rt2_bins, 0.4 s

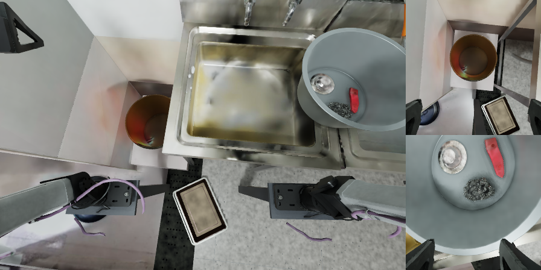R 232 -478 386, 36 12 -92, -50 -81 -30, 54. L 280 357 462, 48 -1 -88, 2 -100 2, 90. Camera 38 -4 712, 27 1 -96, 2 -100 -1

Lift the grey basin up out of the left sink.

0 116 101 108 152 134 99 104 128 128 128 128 128 128 0
